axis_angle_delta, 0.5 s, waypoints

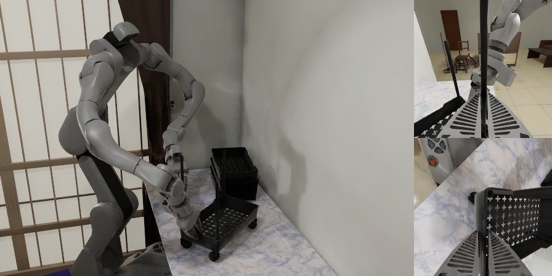R 436 -233 102, 13 49 -86, 22 83 51, 18. L 353 -186 254, 51 -78 -36, -84 -54 -2, 10. Camera 972 -1612 1061, -32 88 -34, 94 34 0

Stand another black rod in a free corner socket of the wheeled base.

right position: 0.0 0.0 0.0; gripper: 1.5
left position: -0.7 -0.7 -2.7; rotation: -0.79 0.27 0.55 1.8; gripper: 0.0
